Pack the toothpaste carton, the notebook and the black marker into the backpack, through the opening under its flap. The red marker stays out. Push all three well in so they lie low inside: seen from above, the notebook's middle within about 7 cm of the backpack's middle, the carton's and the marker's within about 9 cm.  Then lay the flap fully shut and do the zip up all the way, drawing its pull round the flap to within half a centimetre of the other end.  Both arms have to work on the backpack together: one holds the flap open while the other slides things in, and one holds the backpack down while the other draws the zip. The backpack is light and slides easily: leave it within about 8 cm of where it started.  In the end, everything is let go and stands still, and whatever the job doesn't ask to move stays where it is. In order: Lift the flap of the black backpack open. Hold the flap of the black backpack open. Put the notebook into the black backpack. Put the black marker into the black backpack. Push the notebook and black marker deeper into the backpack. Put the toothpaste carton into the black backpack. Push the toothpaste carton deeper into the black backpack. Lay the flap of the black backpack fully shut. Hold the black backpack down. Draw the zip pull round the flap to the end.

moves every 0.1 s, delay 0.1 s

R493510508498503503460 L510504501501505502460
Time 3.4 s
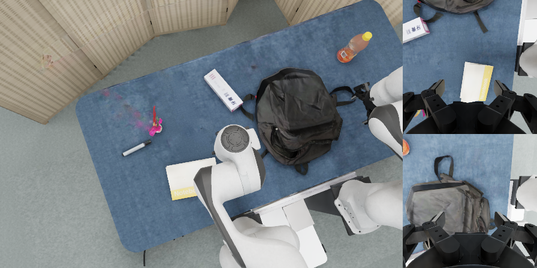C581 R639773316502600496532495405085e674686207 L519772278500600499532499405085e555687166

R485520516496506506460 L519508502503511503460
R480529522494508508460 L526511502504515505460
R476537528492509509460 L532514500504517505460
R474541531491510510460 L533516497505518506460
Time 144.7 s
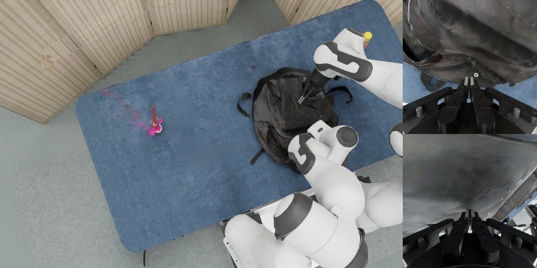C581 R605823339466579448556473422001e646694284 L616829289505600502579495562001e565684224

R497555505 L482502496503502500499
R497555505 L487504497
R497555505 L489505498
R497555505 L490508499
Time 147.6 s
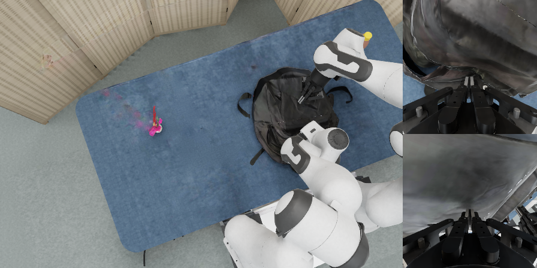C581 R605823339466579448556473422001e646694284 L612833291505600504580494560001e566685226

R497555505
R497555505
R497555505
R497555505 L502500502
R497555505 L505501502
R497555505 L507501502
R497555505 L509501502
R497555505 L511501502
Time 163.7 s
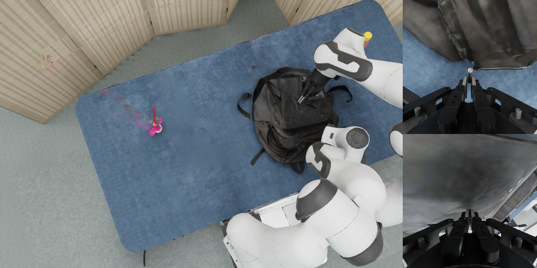C581 R605823339466579449556473422001e647694284 L645833296526596508528484595007e580693231

R497555503 L516497516499494493494
R497555503 L515497518500494493494
R497555503 L513497520500494495494
R497555503 L511498521501495496494
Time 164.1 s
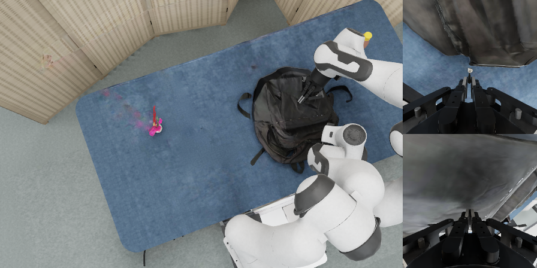C581 R605823339466579449556473422001e647694284 L648832299531595508522485596007e579694234

R497555503 L509498522501495497494
R497555503 L507498522501494498494
R497555503 L506498521501493499494
R497555503 L505498519501493499494
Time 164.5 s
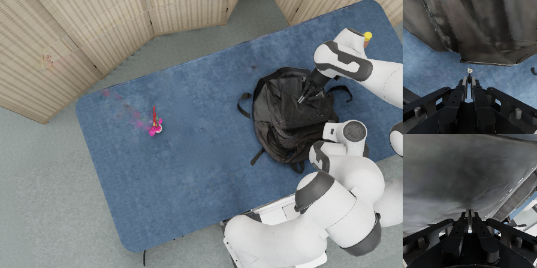C581 R605823339466579449556473422001e647694284 L651832303532594509518484597007e580695235

R497555503 L504498519501493499494
R497555503 L504498518501494500494
R497555503 L504498518501495500494
R497555503 L504498518501495500494
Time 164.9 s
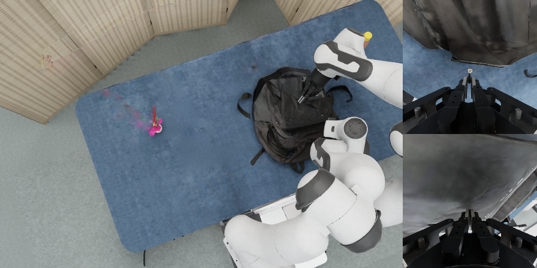C581 R605823339466579449556473422001e647694284 L652832307533594511513484598007e582697237

R497555503 L503498518501496501494
R497555503 L503498518500496501494
R497555503 L503499517
R497555503 L503499517
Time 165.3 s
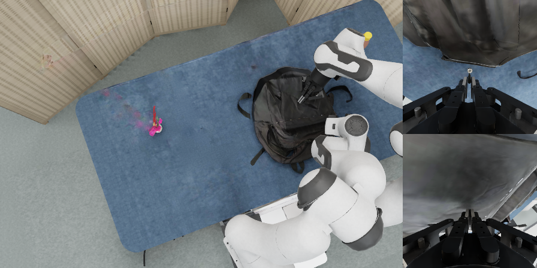C581 R605823339466579449556473422001e647694284 L653832311533594513510483598007e583698238

R497555503 L502499516
R497555503 L502499516
R497555503 L502499516
R497555503 L502499516
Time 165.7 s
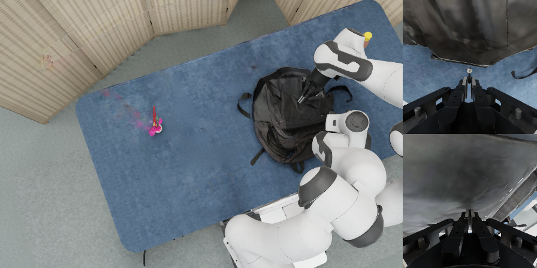C581 R605823339465579449556473422001e647694284 L654832315533594513509483598007e584700239

R497555503 L502499515
R497555503 L502499514
R497555503 L501499512
R497555503 L501499511
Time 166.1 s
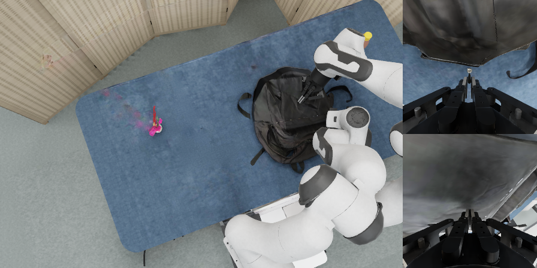C581 R605823339465579449556473422001e647694284 L655832318533594513509483598007e585701240

R497555503 L501499513
R497555503 L502499514
R497555503 L502499514
R497555503 L502499514
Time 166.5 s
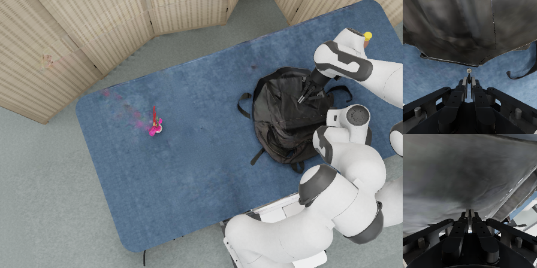C581 R605823339465579449556473422001e647694284 L655832318533594511509485598007e585701240

R497555503 L502498514
R497555503 L502498514
R497555503 L502498514
R497555503 L502498514
R497555503 L502498514
R497555503 L502498514
R497555503 L502498516
R497555503 L503497517
R497555503 L503496518
R497555503 L503495519
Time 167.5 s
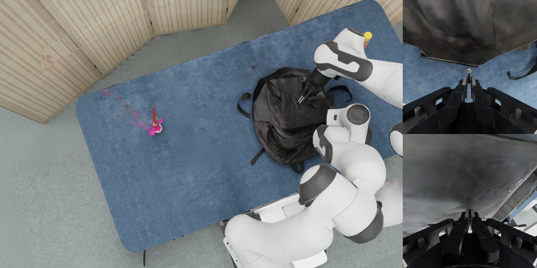C581 R605823339465579449556474422001e647694284 L655832318532594511509486599007e585701240

R497555503 L503495519
R497555503 L503495519
R497555503 L503495519503499501494
R497555503 L503495519503499501494
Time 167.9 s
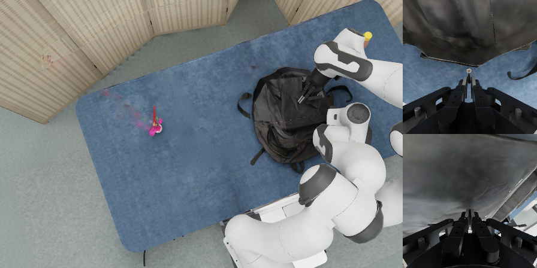C581 R605823339465579449556474422001e647694284 L655832318532594510509486599007e585701240

R497555503 L503495519503500501494
R497555503 L503495519503500501494
R497555503 L503495519503500501494
R497555503 L503495519503500501494
R497555503 L503495519503500501494
R497555503 L503495519503500501494
R497555503 L501496511503500501494
R497555503 L500497502503500501494
R497555503 L499497502503500501515
R497555503 L499497502503500501515
R497555503 L499497502503500501515
R497555503 L501496500502500501506
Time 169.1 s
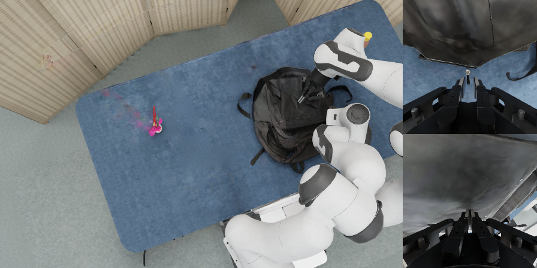C581 R605823339465579449556474422001e647694284 L654834319532594512509485598021e585702241

R497555503 L503493498
R497555503 L505490497
R497555503 L506488497
R497555503 L506488497
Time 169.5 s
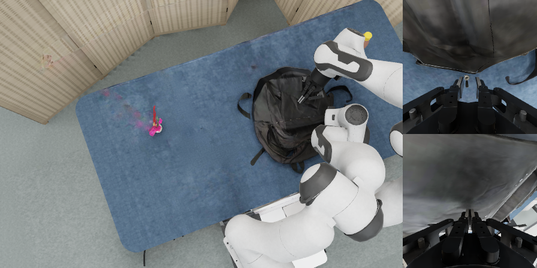C581 R605823339465579449556474422001e647694284 L653835319531594512508484598022e586702241

R497555503 L506488497
R497555503 L506488497
R497555503 L506488497
R497555503 L504484496
R497555503 L503479495
R497542504 L498472493
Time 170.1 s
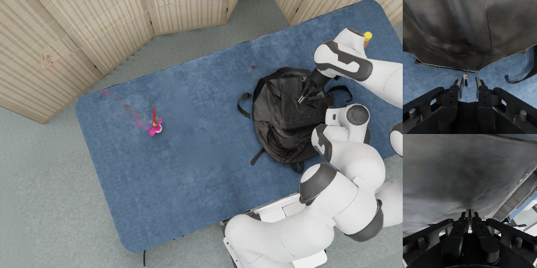C581 R605823339465579449556474422001e647694284 L654833320531594513509483598022e585702241

R496529504 L494466491
R496514504 L486461487
R496500505 L479457483
R496486505 L470452478
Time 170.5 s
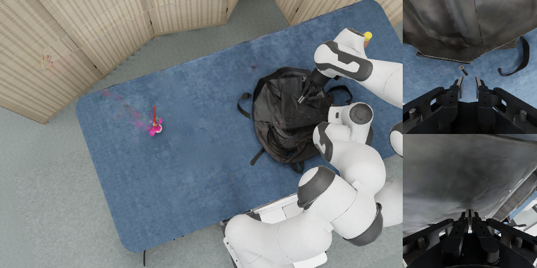C581 R605823339465579449556474422001e647693283 L653825321532594515509481598022e581697237

R496471505 L464447474
R496458505 L459444471
R496449505 L456442468
R497455505 L466457471
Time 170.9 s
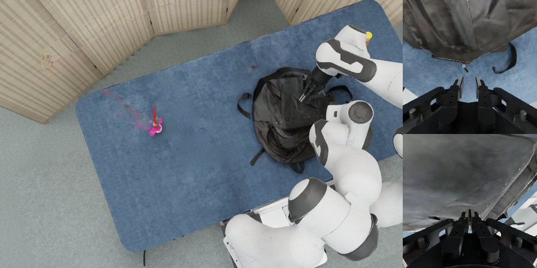C581 R604815340466579449556473422001e648691280 L644811318531594515509481598022e573690230

R498466505 L477473475
R499478505 L488488480
R500487505 L494498485
R500491505 L498501490
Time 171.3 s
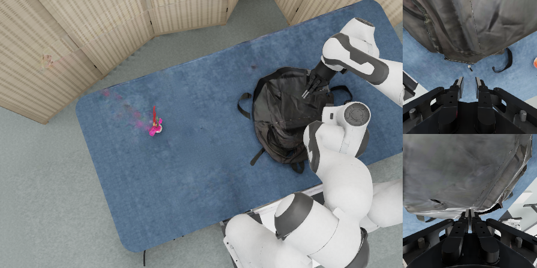C581 R604805340466580450556474421001e650688275 L639804313532594514509482598022e565685224

R500492505 L499500494
R500490506 L499498497
R500489506 L499497498
R500490506 L499497498
